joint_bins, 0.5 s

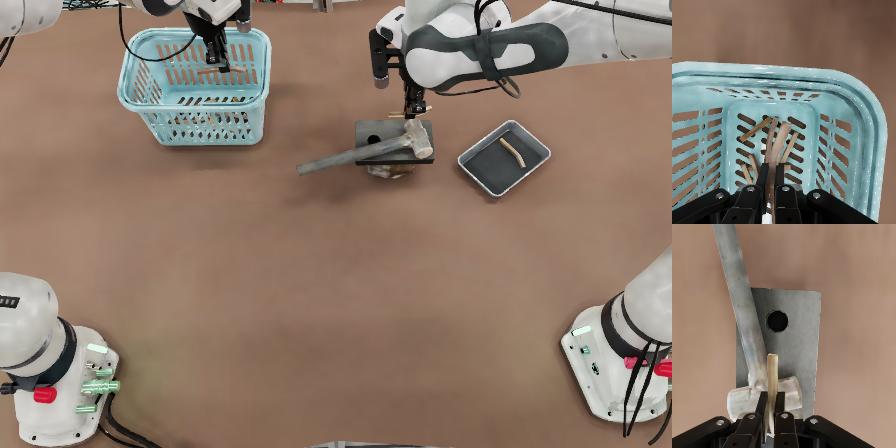R joints 22 11 17 -118 -2 130 -51, 452 -166 188, 0 1 -100, 100 1 0, 8. L joints -5 23 -26 -102 8 124 56, 577 224 207, 0 -7 -100, -100 -3 0, 9. Camera -245 9 1071, 45 -1 -89, -4 -100 -1

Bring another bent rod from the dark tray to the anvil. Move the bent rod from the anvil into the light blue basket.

135 150 131 152 119 126 113 0 128 141 133 119 135 152 134 0
